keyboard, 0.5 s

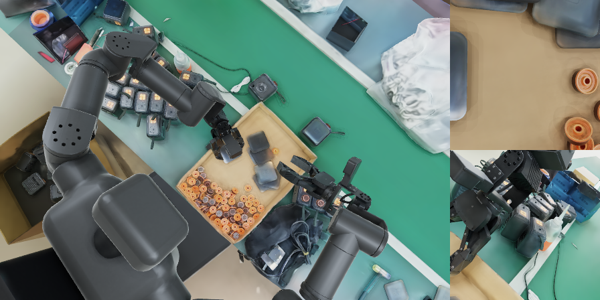R 188 970 112, -71 38 59, 63 71 30, 84. L 18 1183 165, 20 91 -37, -88 0 -47, 73. Camera 1209, 0 99 15, 100 0 0

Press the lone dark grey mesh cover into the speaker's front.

L> d7 r82 w16 q16 x11
